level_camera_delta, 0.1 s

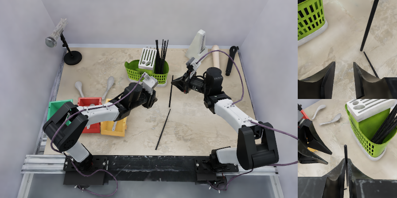R 122 762 497, -82 19 53, 56 17 81, 5. L 27 855 465, 68 43 60, 70 -11 -71, 30. Camera 975, 0 88 47, 100 0 0

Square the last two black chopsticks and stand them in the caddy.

R522444511517498505495 L503499494489493508501
